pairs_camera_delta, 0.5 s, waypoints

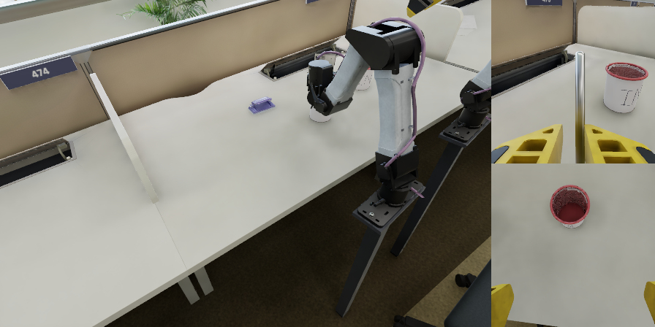R 565 -503 892, -23 41 88, 76 -49 42, 93. L 285 -314 966, 37 -61 70, 93 17 -34, 14. Camera 612, -9 -72 -69

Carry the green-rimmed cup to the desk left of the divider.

R: position x=-1 y=+0 z=+0 rotation rx=+0.0 ry=-0.1 rz=-0.1 grip=+1 | L: position x=-16 y=+29 z=-35 rotation rx=-0.3 ry=-0.6 rz=+0.4 grip=+31
